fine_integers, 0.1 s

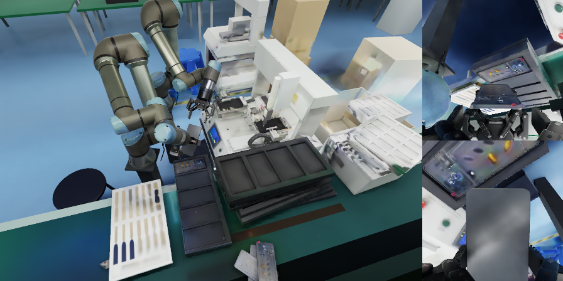R 286 -218 160, 19 59 -79, -95 31 0, 75. L 311 -137 225, -25 -75 -62, 95 -31 -1, 87. Camera 442 -916 963, -5 66 -75, 100 7 0
28574,-21795,15980,-15022,20671,5199,7497,31089,-13679,22468,19765,14315,-9696,8710

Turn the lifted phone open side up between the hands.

28600,-21450,16310,-15024,20661,5212,3452,31109,-13702,22455,19780,14317,-9707,8711
